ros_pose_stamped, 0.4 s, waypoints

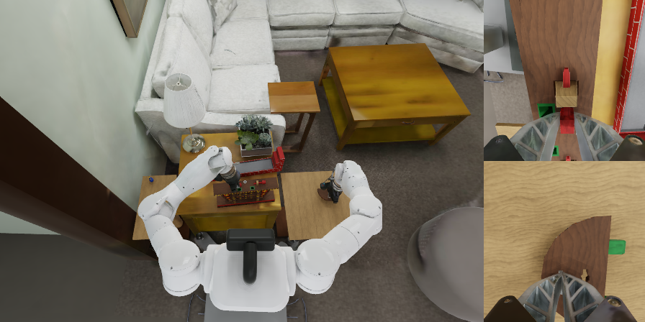R 431 -474 63, 1 0 -100, 99 -11 1, 5. L 435 35 219, 2 -26 -97, 99 10 0, 12. Camera -98 8 1389, 50 1 -87, 0 -100 -1
right_pose: {position: {x: 0.4308, y: -0.4736, z: 0.0629}, orientation: {x: 0.745, y: 0.667, z: 0.001, w: 0.004}}
right_gripper: {position: 0.0047}
left_pose: {position: {x: 0.4349, y: 0.0352, z: 0.2194}, orientation: {x: 0.665, y: 0.735, z: -0.089, w: 0.097}}
left_gripper: {position: 0.0124}

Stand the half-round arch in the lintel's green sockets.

right_pose: {position: {x: 0.4307, y: -0.4737, z: 0.0628}, orientation: {x: 0.745, y: 0.667, z: 0.001, w: 0.004}}
right_gripper: {position: 0.0000}
left_pose: {position: {x: 0.4359, y: 0.0351, z: 0.2191}, orientation: {x: 0.665, y: 0.735, z: -0.090, w: 0.095}}
left_gripper: {position: 0.0274}
